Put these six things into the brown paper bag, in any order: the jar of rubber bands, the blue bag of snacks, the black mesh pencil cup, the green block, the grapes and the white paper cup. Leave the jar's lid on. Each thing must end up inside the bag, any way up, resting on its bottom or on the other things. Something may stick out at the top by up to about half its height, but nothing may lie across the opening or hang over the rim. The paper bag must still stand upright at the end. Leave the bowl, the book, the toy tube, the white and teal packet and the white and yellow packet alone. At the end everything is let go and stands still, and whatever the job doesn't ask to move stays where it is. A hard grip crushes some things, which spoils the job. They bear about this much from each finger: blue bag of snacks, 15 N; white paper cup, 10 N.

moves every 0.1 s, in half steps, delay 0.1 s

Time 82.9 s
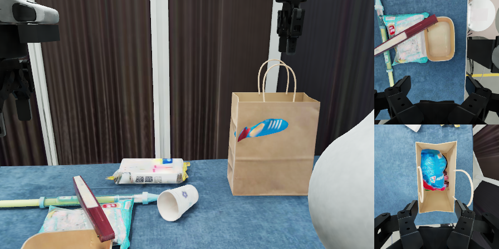C518 R562520456500600500500500600060e556457336 L428543375501600496504496400085e430455259

hold
hold
hold
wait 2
R481480491498516500505
R461460481498532498505
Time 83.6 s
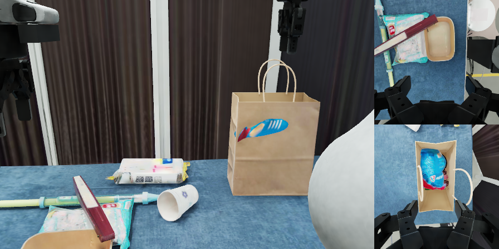C518 R562519455500600500503500600061e556457335 L428543375501600496504496400085e430455259

R440464474496536498500
R438486472496536498500
R463506485498522498500
R463506485500522498500
R451504477498532498500
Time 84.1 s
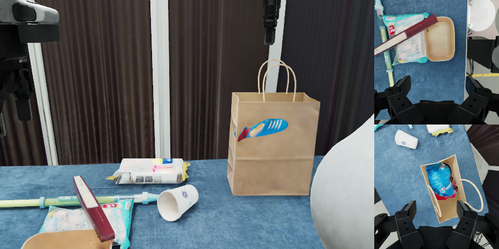C518 R549514450501600497531503595065e553455332 L428543375501600496504496400085e430455259

R455504479498522498500
R457512481500522498500
R457520481500532498500
R459518483498522500500
R457524485498522498500
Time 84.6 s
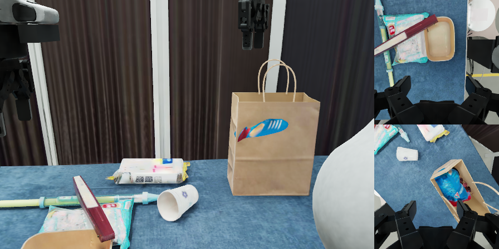C518 R537517444501600495554504584065e551454328 L428543375501600496504496400085e430455259

R465532484498532498500
R467530486500520500500
R463532487500520500500
R469536486500532498500
R471536488500522498500
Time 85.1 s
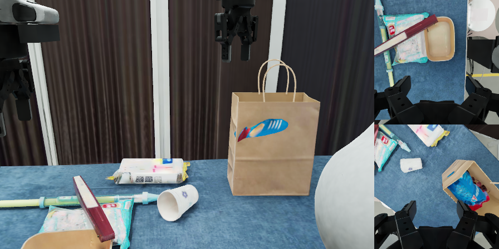C518 R528524440500600493572505569065e550453327 L428543375501600496504496400085e430455259

R467540490500522498500
R473542486498532500500
R479538491498522500500
R474544492500522498500
R474548492500532498500
